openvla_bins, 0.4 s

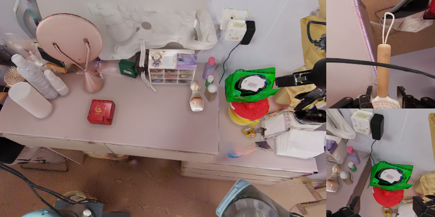R 364 -85 596, -7 -6 100, 98 -20 6, 87. L -678 -87 878, 14 15 98, -94 -30 18, 46. Camera 771, -3 -43 -90

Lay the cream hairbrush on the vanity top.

128 128 128 128 128 128 254 129 128 132 128 128 128 131
